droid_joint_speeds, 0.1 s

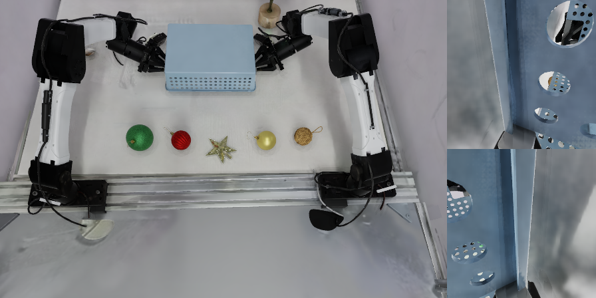R joints 14 149 110 -54 -64 5, 414 -134 25, -25 87 -43, -3 -45 -89, 16. L joints -15 147 107 -48 67 -9, 417 136 31, -23 -88 -41, 2 -42 91, 15. Camera -222 -19 876, 38 -1 -93, -3 -100 0

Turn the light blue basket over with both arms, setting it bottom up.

[-0.02, 0.00, 0.02, -0.02, -0.16, -0.05, 0.66, 0.00, -0.04, -0.09, 0.14, -0.05, -0.04, 0.66]
